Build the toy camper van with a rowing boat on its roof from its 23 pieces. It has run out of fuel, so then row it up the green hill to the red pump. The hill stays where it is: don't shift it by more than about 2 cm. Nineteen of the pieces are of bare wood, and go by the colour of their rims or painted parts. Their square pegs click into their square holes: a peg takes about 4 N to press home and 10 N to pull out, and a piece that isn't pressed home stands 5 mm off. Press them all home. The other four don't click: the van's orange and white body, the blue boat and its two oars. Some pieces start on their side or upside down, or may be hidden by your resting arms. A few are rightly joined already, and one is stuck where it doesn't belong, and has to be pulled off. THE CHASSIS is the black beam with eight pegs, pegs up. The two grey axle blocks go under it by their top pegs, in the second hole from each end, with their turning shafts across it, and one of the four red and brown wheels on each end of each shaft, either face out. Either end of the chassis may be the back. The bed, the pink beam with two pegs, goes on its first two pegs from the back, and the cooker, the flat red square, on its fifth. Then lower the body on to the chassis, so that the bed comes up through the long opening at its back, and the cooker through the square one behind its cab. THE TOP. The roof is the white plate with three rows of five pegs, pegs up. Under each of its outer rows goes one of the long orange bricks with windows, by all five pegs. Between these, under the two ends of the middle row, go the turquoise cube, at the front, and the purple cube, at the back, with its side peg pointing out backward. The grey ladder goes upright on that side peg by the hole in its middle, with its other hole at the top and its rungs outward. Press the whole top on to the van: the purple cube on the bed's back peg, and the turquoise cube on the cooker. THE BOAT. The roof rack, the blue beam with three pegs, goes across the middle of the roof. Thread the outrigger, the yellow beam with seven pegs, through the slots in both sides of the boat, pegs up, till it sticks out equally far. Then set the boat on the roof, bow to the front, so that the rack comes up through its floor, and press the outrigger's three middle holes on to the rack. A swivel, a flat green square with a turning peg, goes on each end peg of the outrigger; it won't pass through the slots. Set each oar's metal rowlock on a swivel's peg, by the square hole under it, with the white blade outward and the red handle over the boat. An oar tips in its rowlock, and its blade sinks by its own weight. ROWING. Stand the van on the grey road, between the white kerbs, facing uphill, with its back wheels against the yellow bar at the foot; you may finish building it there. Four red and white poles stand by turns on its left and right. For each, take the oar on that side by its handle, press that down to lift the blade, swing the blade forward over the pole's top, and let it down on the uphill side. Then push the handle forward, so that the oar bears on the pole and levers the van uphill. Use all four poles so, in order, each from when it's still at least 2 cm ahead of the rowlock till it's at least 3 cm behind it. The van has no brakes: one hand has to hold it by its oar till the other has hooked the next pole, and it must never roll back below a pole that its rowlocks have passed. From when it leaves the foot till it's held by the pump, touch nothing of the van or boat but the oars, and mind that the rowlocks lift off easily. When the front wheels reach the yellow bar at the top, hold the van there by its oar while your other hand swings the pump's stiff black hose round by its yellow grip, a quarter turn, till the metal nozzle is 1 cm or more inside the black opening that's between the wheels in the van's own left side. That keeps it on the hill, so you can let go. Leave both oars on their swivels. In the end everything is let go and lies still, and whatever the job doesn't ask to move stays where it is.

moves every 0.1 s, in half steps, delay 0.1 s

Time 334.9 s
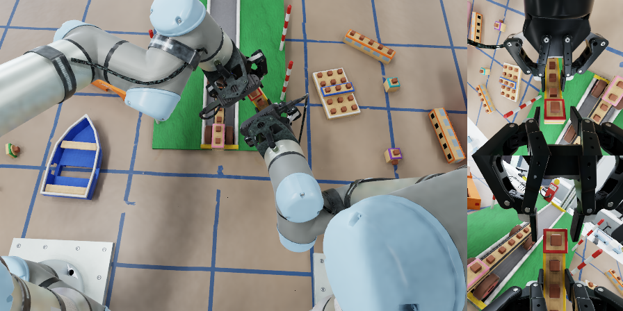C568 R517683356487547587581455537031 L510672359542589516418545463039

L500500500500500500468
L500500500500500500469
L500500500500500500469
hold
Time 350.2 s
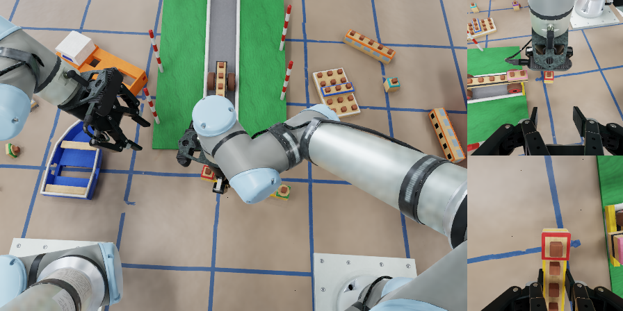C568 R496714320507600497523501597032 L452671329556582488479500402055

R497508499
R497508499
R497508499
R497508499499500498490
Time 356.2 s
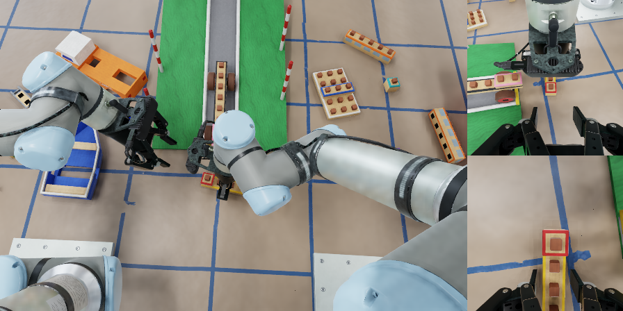C568 R495724319494600499521502598049 L464690326555582488479501402055

R497494502504500517500 L529540492
R496494501505500518500 L529542492
R496494501505500518500 L529542492
R496494501505500518500 L529542492
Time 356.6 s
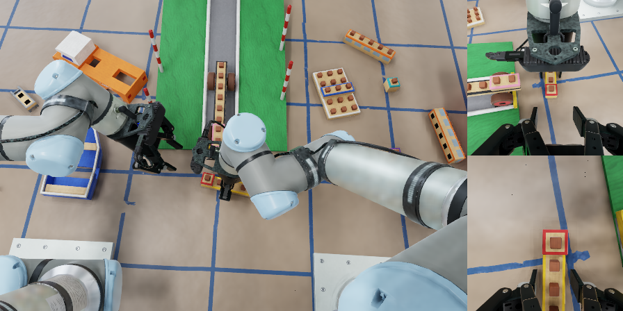C568 R495723319487599501521502598049 L467694326555582488479501402055

R498496501503500515500 L524534493
R498496501503500515500 L521532492
R498496501504500517500 L521530492
R497496502504500517500 L520530494
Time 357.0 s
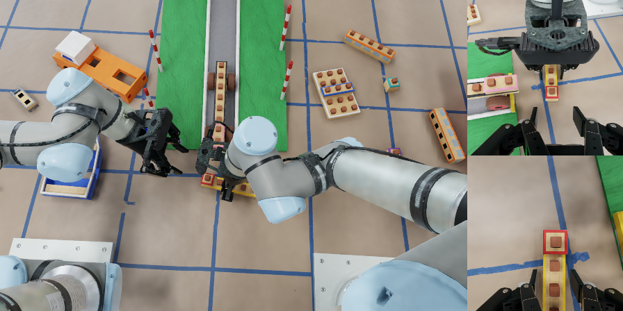C568 R494723319480598502521502598049 L470699325555582489479501402055

R497496502504500517500 L520528494
R497496502504500517500 L518526495
R497496502503500515500 L518524495
R498496501505500514500 L515522494
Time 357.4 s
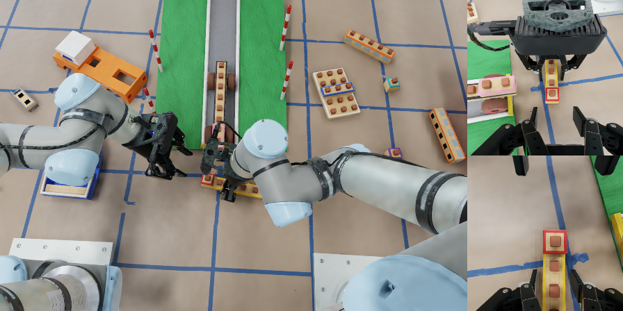C568 R494723319474596504521502598049 L472702325555582489479501402055

R498496501504500512500 L515522494
R498496501504500512500 L513520494
R498496501504500509500 L511516495
R498496501502500510500 L509514496
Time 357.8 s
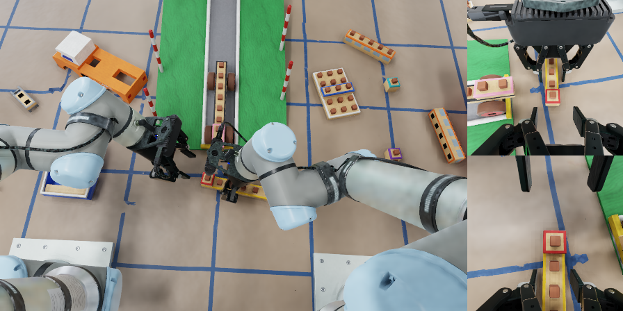C568 R494723319469595505521502598049 L474704324555582489479501402055

R498496501504500512500 L509514496
R498496501504500512500 L509512496
R498496501505500514500 L509512496
R498496501504500512500 L508510497
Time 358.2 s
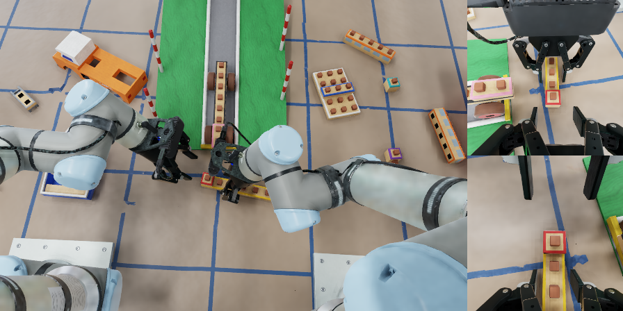C568 R494723319464593506521502598049 L475706324555582489479501402055

R498498501504500512500 L507510495
R498498501502500510500 L507510495
R498500501502500510500 L507510495
R498500501502500510500 L507510495
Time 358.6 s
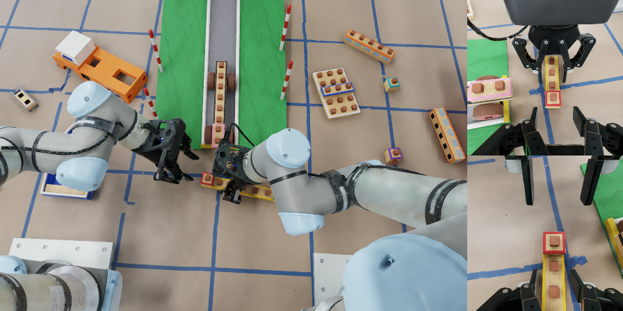C568 R493722320460591507521501598049 L476707324555582489479501402055

R498500501502500510500 L507508495
R498500501502500510500 L505508497
R498498501501500509500 L505508497
R496500501505500521500 L505506497
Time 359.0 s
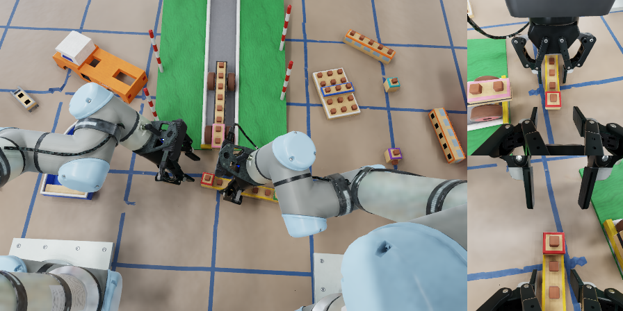C568 R493722320456589508521501598049 L476708324555582489479501402055

R496500501508500536500 L503504498
R494500502511500544500 L503502498
R494500502513500550500
R494500502511502544500
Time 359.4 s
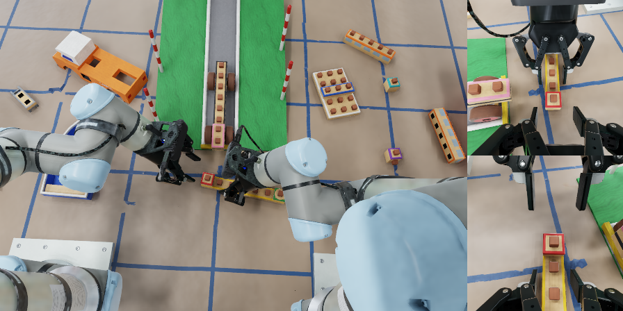C568 R493723320445583511521501598049 L476708324555582488479501402055

R496498501511502536500
R497498499507500524500
R498498501504500517500
R500498500503500508500
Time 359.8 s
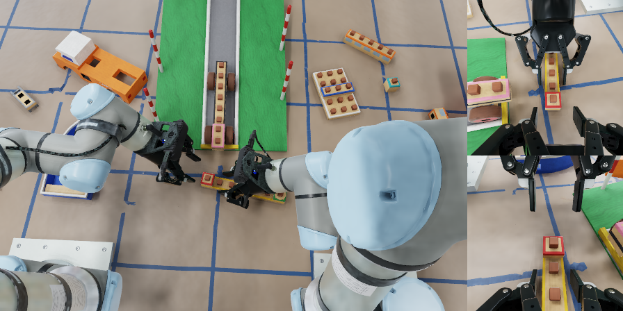C568 R492723320433573514521500598049 L477708323555582488479501402055

hold
hold
hold
hold
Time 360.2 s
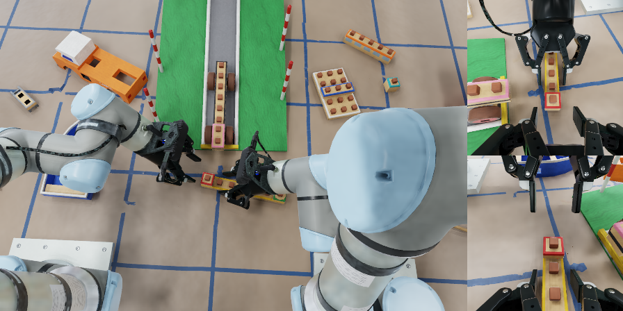C568 R492723320431571515521500598049 L477708323556582488479500402055

hold
R500502500
R500504500
R500506500
R500506500
R500504500498500501460
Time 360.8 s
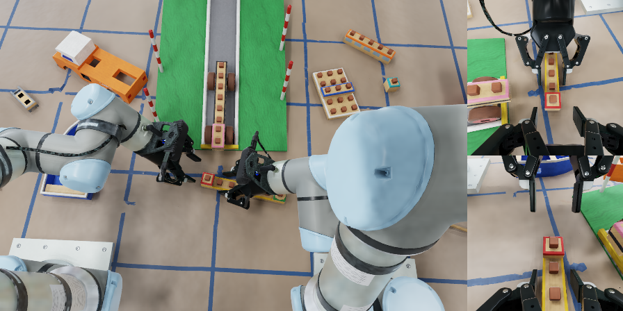C568 R492723320431571515521500598049 L477708323556582488479500402055

R500504500498500501460
R500502500498500501460
hold
R500502500500500500465
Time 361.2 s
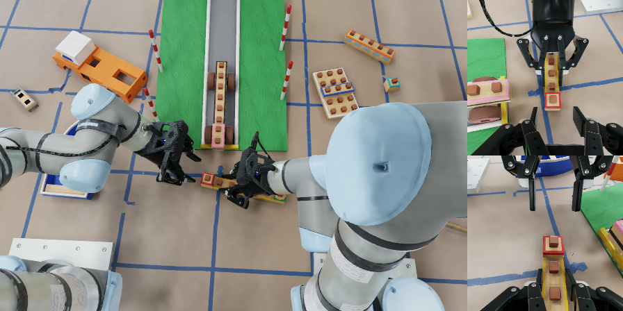C568 R492723320431571515521500598033 L477708323556582488479500402055

R500500500500500500468
R500500500500500500468
R500500500500500500468
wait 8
L506510498
L510518498
L515522497
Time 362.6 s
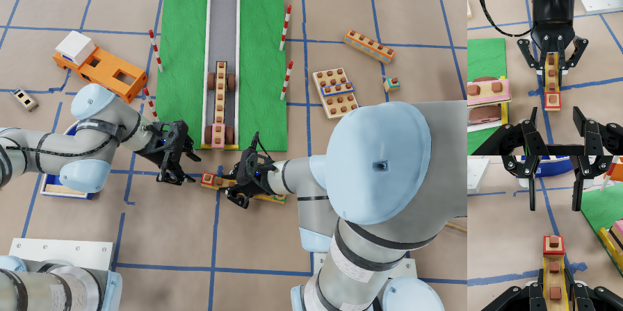C568 R492723320431571515521500598032 L477708324556582488479501402055

L518528495
L518528495
L518528495
L518526495
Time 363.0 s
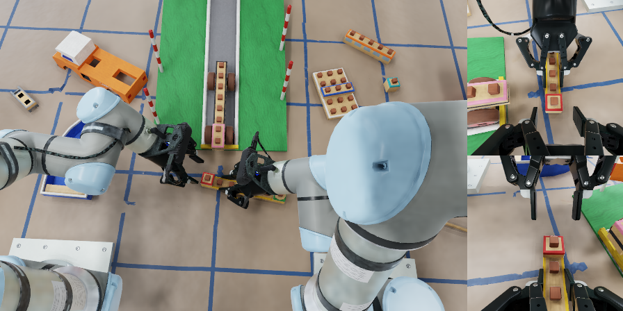C568 R492723320431571515521500598032 L479711323555582489479501402055

L518524495
L515520494
L514520495
L513518494
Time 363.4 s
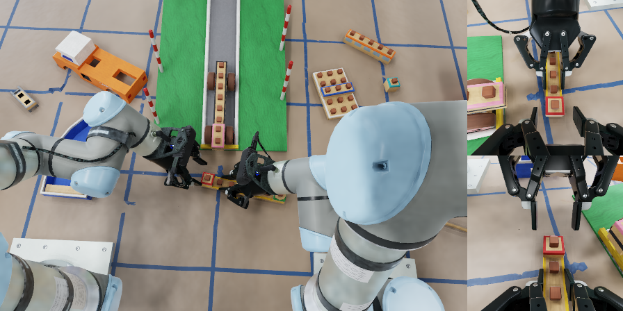C568 R492723320431571515521500598032 L481714323555582489479501402055

L511516495
L511516495
L509514496
L509512496
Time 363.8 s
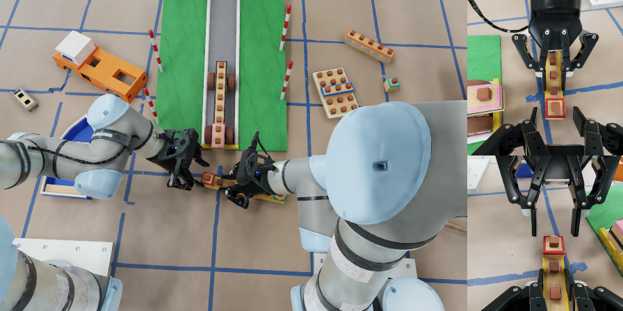C568 R492723320431571515521500598032 L482716323555582489479501402055

L509512496
L508510497
L507510495
L507508495
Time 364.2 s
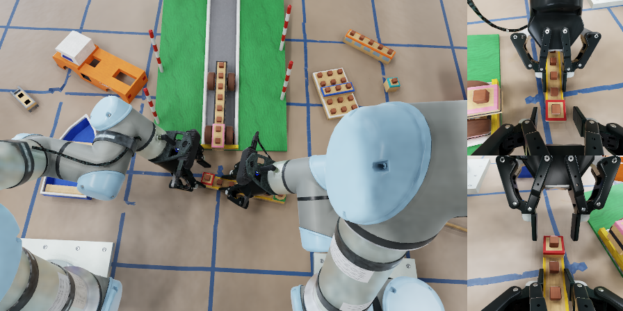C568 R492723320431571515521500598032 L483717323555582489479501402055

L507508495
L507508495
L505508497
L505508497
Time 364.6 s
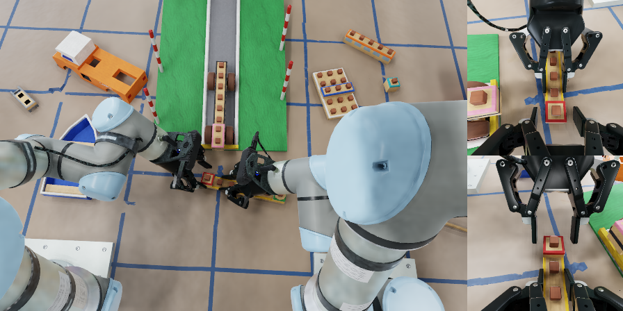C568 R492723320431571515521500598032 L483718322555582489479501402055

L505508497
L507508495
L508508497
L508510497
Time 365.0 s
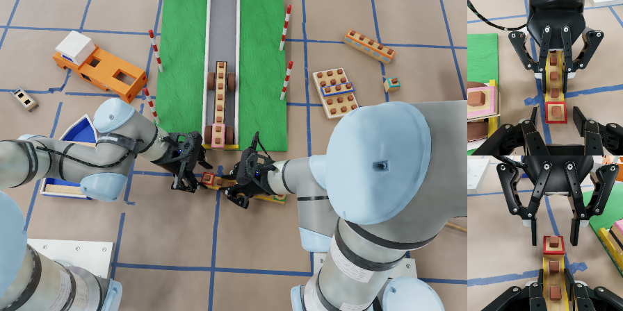C568 R492723320431571515521500598032 L484719322555582489479501402055

L505508497499500498460
L503506498499500498460
L503504498499500498460
hold
